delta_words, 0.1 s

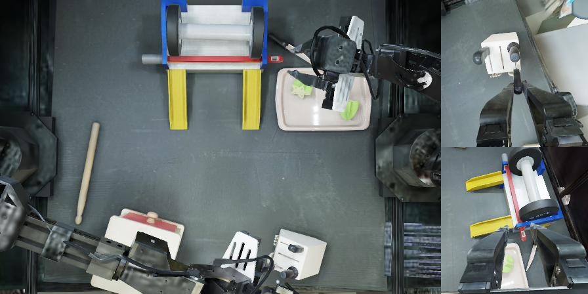R 144 647 174, -74 63 24, 17 -17 97, 28. L 84 689 -212, 57 81 -15, -30 4 -95, 10. Camera 854, 1 100 3, 100 -1 0

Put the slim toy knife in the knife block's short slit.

R tipaway 0 open 1 L right 6 down 6 away 1 ccw 1 close 10
